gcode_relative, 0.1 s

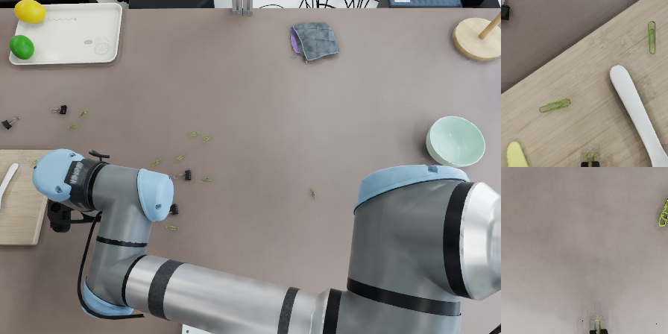R 328 265 22, 0 0 -100, 99 15 0, 7. L 404 648 38, 0 0 -100, -59 -81 0, 7. Camera 181 -11 785, 34 -1 -94, -1 -100 1

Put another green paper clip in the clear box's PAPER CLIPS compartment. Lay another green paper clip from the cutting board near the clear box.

T1 G91 G1 X-1.1 Y-22.4 Z11.6 A0.0 B0.0 C-2.0 S6.6
T2 G91 G1 X-6.6 Y-20.9 Z8.1 A0.0 B0.0 C1.1 S6.1
